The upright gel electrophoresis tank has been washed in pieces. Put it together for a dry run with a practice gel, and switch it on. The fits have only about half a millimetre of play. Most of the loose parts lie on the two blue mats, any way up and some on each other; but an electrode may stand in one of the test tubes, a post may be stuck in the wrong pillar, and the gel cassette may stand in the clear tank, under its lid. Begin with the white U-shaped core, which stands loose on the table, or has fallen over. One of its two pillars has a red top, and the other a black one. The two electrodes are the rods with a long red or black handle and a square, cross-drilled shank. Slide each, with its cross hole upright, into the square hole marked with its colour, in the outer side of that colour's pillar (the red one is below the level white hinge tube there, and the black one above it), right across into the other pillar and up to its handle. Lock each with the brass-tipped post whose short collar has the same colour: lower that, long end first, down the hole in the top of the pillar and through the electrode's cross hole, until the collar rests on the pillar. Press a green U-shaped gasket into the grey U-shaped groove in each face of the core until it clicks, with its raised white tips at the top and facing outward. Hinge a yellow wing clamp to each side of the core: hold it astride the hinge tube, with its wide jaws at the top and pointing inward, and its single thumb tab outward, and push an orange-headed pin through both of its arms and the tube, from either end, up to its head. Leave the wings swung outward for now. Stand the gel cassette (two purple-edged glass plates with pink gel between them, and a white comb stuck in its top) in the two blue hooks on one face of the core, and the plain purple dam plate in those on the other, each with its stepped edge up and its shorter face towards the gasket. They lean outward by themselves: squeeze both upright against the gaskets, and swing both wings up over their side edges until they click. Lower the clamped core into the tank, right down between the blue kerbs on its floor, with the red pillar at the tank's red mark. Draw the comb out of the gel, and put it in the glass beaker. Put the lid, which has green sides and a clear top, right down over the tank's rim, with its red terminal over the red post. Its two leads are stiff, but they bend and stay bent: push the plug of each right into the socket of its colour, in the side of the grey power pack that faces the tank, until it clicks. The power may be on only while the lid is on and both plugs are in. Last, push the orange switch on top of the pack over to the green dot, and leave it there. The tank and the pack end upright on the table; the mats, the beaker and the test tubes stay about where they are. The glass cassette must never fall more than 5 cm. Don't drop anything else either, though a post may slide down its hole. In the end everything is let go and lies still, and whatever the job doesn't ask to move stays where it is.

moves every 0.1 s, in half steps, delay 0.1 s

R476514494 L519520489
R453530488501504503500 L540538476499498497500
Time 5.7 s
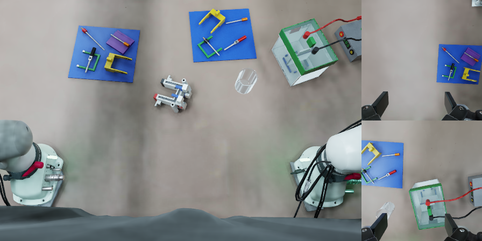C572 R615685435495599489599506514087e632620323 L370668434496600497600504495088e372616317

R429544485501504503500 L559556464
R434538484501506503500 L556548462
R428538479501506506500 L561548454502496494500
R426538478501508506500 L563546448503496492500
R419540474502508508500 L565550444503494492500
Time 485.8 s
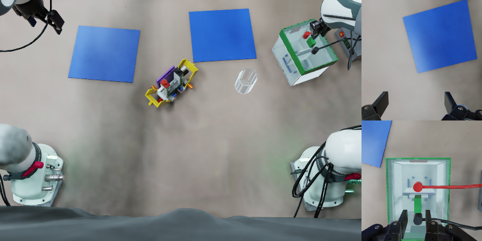C572 R626732404500600501594500535031e636615295 L396714397500600500594500467088e373615282

R498502506
R498500506
R500498504
R500498504
R501518503
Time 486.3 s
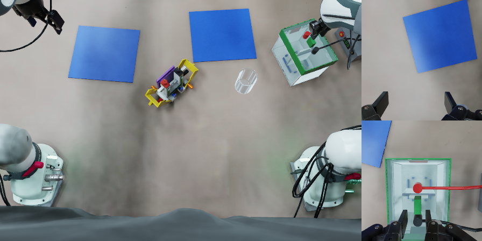C572 R626732405500600500594500535031e636615296 L396714397500600500594500467088e373615282

R501534503
R499546502
R501544498
R502542494
R501534491
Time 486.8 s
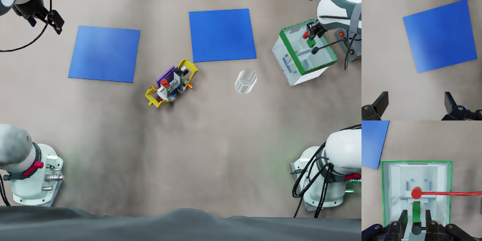C572 R626737406500600500594500535031e635615300 L396714397500600500594500467088e373615282

R501528491
R502520489
R502518489
R502520489
R500522488
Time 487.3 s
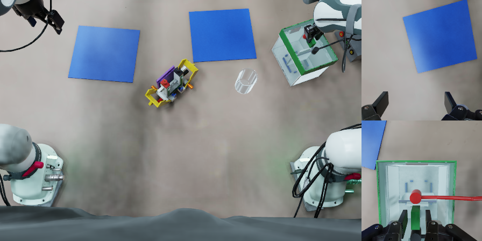C572 R626742407500600500594500535031e635615304 L396714397500600500594500467088e373615282

R500520488
R500514488
R502508489
R502504489
R502502489
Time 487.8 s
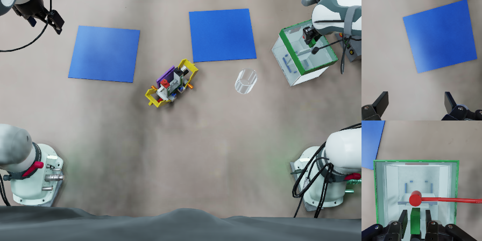C572 R626744407500600500594500535031e635615305 L396714397500600500594500467088e373615282

R502502489
R502500489
R503498492
R502494494
R502492497
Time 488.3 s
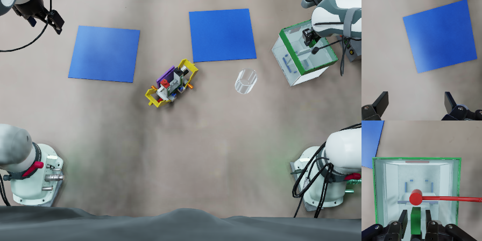C572 R626745406500600500594500535031e635615305 L396714397500600500594500467088e373615282

R502492497
R501494498
R501496498
hold
hold
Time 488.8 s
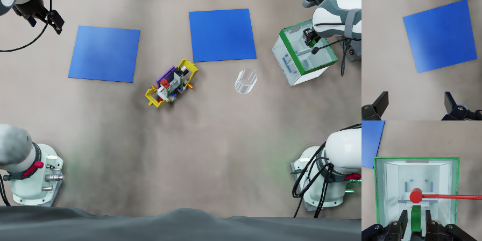C572 R626744405500600501594500535031e635615304 L396714397500600500594500467088e373615282

hold
hold
R501502498497500501468
R501502498497500501468
R501502498497500501468
R500502500497500501483
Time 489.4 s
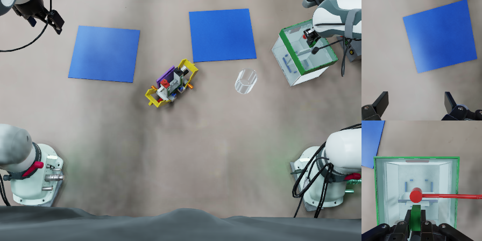C572 R626744405500600501594500535016e635615303 L396714397500600500594500467088e373615282

R500502500497500501485
R500502500497500501485
R500502500497500501485
hold
hold
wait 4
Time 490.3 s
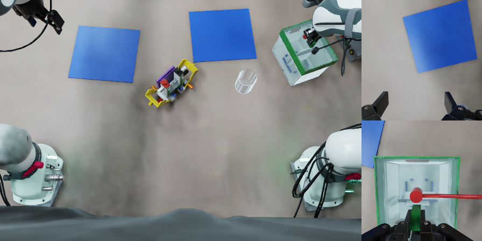C572 R626744405500600500594500535015e635615304 L396714397500600500594500467088e373615282

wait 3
R500500500
R500498500
R499494502
R499492502
R499490502
R499486502
R499482502
R499480502
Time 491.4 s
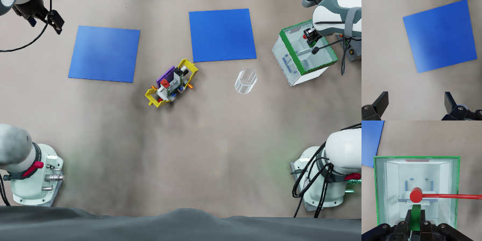C572 R626744405500600499594500535015e635615304 L396714397500600500594500467088e373615282

R499476502
R499474502
R498468503
R498464503
R497440505
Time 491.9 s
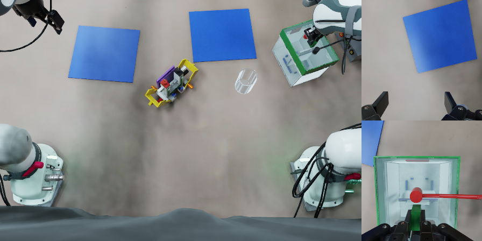C572 R626743405500600497594501535015e635615304 L396714397500600500594500467088e373615282

R498416506
R494412534506500502490
R490418563509500501490
R486434581509500501490
R482456598507500500490
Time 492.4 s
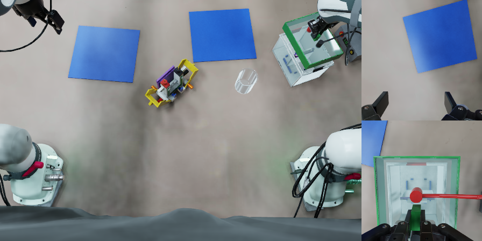C572 R626734408500600496594501534015e635615304 L396714397500600500594500467088e373615282

R480474608
R478488619
R478492600504502500490
R477492602
R474488602
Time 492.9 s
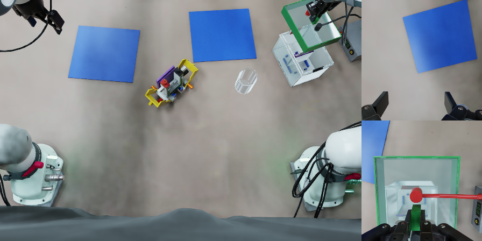C572 R625732423500600497594501534015e634617315 L396714397500600500594500467088e373615282

R473480611
R474478592506504502490
R472478599506504502490
R470480602504504500490
R469480611504504500490
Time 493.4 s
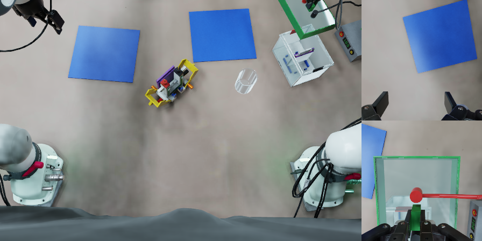C572 R624733438500600497594501534015e633621328 L396714397500600500594500467088e373615282

R470480595506504502490
R469488599506504502490
R468494601506504502490
R467496607506504502490
R467520598506504502490
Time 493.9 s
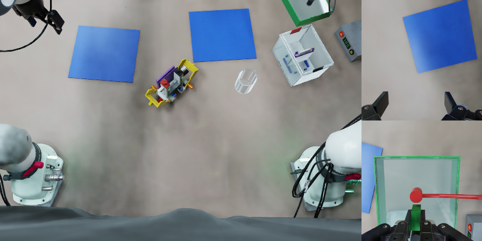C572 R623734452501600497594501533015e632628340 L396714397500600500594500467088e373615282

R469544585506504502490
R472546565
R474556548506502502490
R475560539508502503490
R475544531511502502490
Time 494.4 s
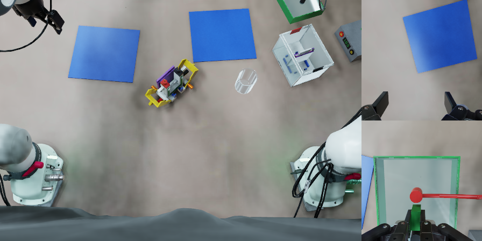C572 R621746461501600495595501533015e631637352 L396714397500600500594500467088e373615282

R475550527511502502490
R476550525511502502490
R477544521511502502490
R478542519511502502490
R479534517511502502490
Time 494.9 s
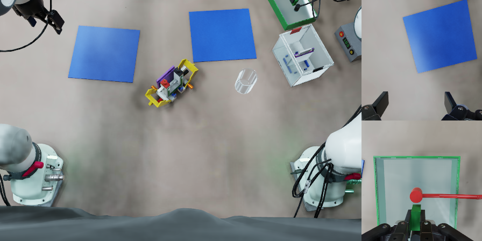C572 R621759462501600495595501533015e630642357 L396714397500600500594500467088e373615282

R477524516511502502490
R477512516511502502490
R479504515511502502490
R479500515511502502490
R479498515511502502490
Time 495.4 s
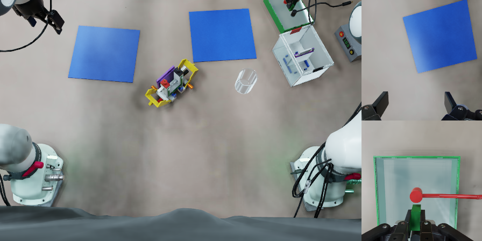C572 R621768463500600494595501533015e630646360 L396714397500600500594500467088e373615282

R479498515511502502490
R479498515511502502490
R480500516511502502490
R480496516511502502490
R480490516511502502490
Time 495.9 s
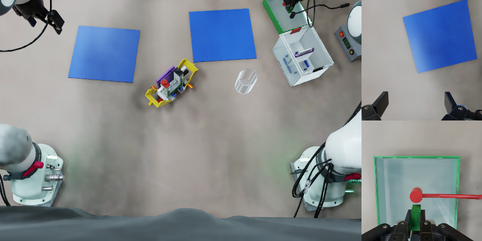C572 R621771463500600495595501533015e630647361 L396714397500600500594500467088e373615282

R480484516511502502490
R480480516511502502490
R480480516511502502490
R482480510509502501490
R484482502
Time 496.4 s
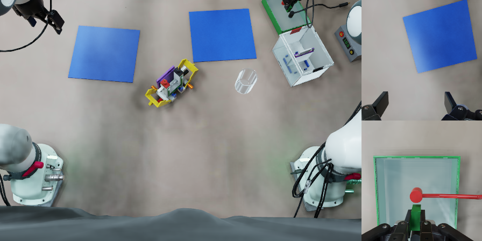C572 R620771465500600498595501532015e630647361 L396714397500600500594500467088e373615282

R491486496
R497488493
R504494493
R505498496
R506502499
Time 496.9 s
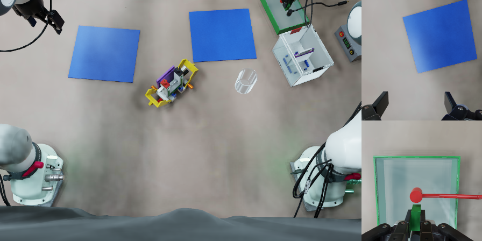C572 R618769465500600499595500532015e629646360 L396714397500600500594500467088e373615282

R504504500
R505504503
R504502505
R502502504
R502502504
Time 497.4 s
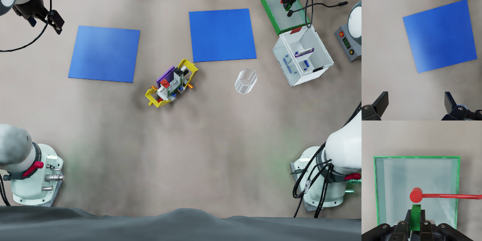C572 R618769464500600499595500532015e629645360 L396714397500600500594500467088e373615282

R500502504
R500502504
R500502504
R500502504
R500508504
R501514503
R501520503
R501522503
R499524502
R499522502
R499516502
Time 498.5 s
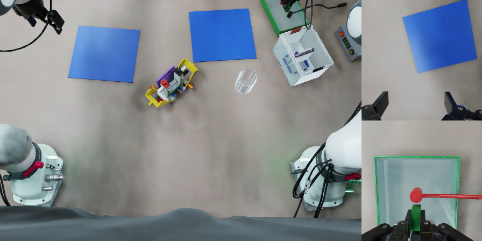C572 R619772464500600499595500532015e629646360 L396714397500600500594500467088e373615282

R499510502
R499506502
R499504502
R501504503
R499504502
R499504502
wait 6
R501502503498500499522
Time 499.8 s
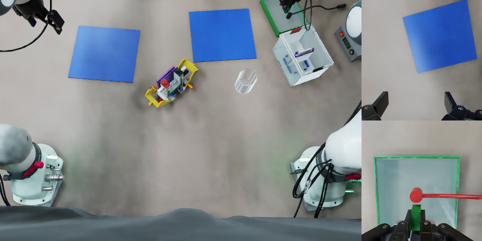C572 R619773464500600499595500532015e629647361 L396714397500600500594500467088e373615282

R499502502498500499522
R499502502498500499522
R500502500498500499515
R502504494
R501504491
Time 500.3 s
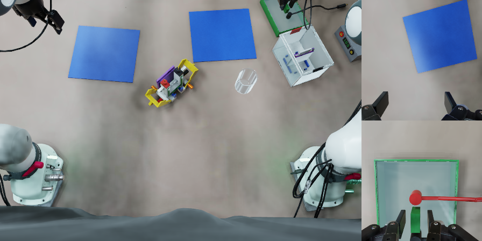C572 R618773465500600500595500532037e629648361 L396714397500600500594500467088e373615282

R501504491
R500502493
R500500496
hold
hold
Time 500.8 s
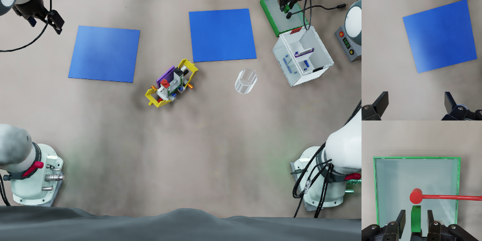C572 R618774464500600499595500532037e629647361 L396714397500600500594500467088e373615282

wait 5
R503462499
R503428499
R504390491500504500500
R505362482500508500500
R506364466500524500500
R508378455500538500500
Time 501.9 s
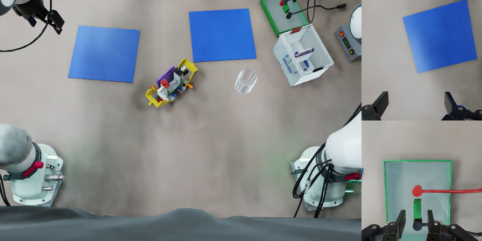C572 R618760465500600498596500530037e629643357 L396714397500600500594500467088e373615282

R508404441502548501500
R507426431502552501500
R507448416501554503500
R508460407501556503500
R508472400500556504500
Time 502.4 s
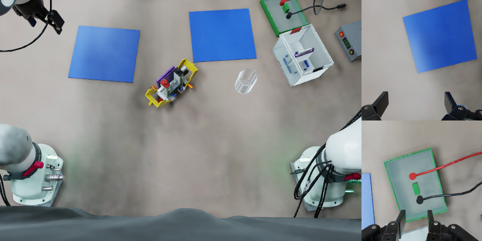C572 R620743458502600499600498500037e630632346 L396714397500600500594500467088e373615282

R506480395501558506500
R505488393501558506500
R505494393504558505500
R504496395506556506500
R505498396507556504500
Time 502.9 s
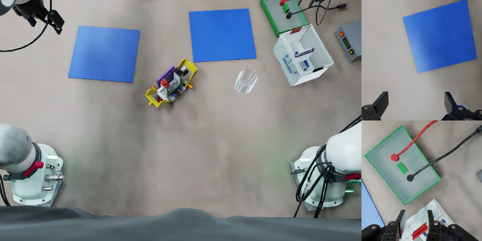C572 R623740442502600497594497465037e631624334 L396714397500600500594500467088e373615282

R505496396507556504500
R505496396507556504500
R506498399507556504500
R508500400508556503500
R507512404508556503500
